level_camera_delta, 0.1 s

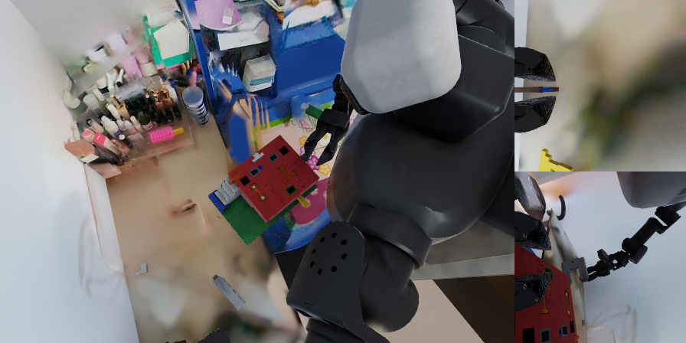R 158 859 348, -51 0 -86, -83 26 49, 28. L -225 974 -169, -23 97 -11, 42 0 -91, 19. Camera 1000, 0 94 34, 100 0 0

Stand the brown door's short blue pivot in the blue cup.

R500500500500500500501 L498507498500500500481
